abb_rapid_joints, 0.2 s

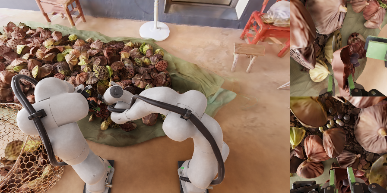R joints 47 22 7 -115 -16 168 86, 417 295 199, 32 41 -85, -20 -85 -49, 24. L joints -41 6 68 -138 -38 104 65, 376 353 166, -15 -66 -74, -17 -72 68, 25. Camera -144 -5 1153, 54 1 -84, 2 -100 -1
T_ROB_R: MoveAbsJ [47.2,22.3,7.4,-114.8,-15.9,168.1,85.5], vmax, fine, tool0;
T_ROB_R: g_MoveTo 23.9;
T_ROB_L: MoveAbsJ [-41.4,6.3,68.4,-137.8,-37.8,104.5,64.7], vmax, fine, tool0;
T_ROB_L: g_MoveTo 24.6;

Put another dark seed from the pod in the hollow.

T_ROB_R: MoveAbsJ [43.2,20.5,14.1,-117.6,-9.6,167.7,81.2], vmax, fine, tool0;
T_ROB_L: g_MoveTo 0.0;
